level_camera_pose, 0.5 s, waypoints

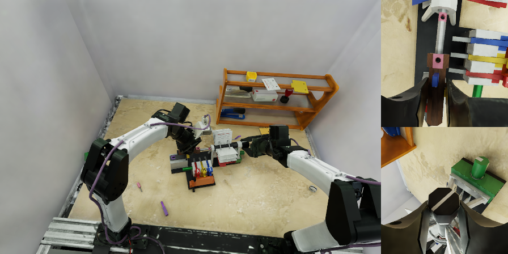R 264 709 459, -21 73 66, 12 68 -72, 38. L 15 703 421, 60 80 7, 25 -10 -96, 23. Camera 819, 1 79 62, 100 -2 0
R566677365479573566512568428038 L504676355560580507525490404023

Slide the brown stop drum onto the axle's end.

R565677365478572565512568428023 L512676357563577507523490403008
